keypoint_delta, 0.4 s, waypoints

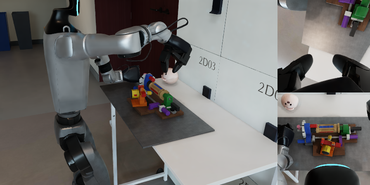R 115 293 860, -19 97 -14, 77 24 59, 34, tips -16 63 128, -16 106 125, -50 44 59. L -3 483 1282, 23 45 86, 97 -1 -25, 38, tips 11 59 124, 12 106 131, 46 41 54. Camera 514, 0 40 92, 100 -1 0

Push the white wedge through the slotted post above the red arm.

R500500500496498496505501504t500500500i500500500m500500500 L501510514507500498496500502m500500500
